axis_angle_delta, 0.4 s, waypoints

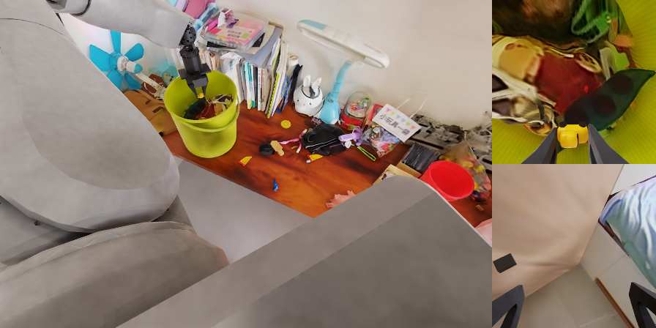R 601 -285 -113, 80 -6 -60, 2 -99 13, 89. L 233 756 231, -3 -22 -97, -99 12 0, 25. Base. Head 63 59. Camera 77 82 857, 23 46 -86, 89 -46 -1

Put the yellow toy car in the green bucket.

right position: 0.0 0.0 0.0
left position: -0.1 0.5 -3.2; rotation: 0.66 -0.53 0.53 0.5; gripper: 1.9
base: 0.0 0.0 0.0
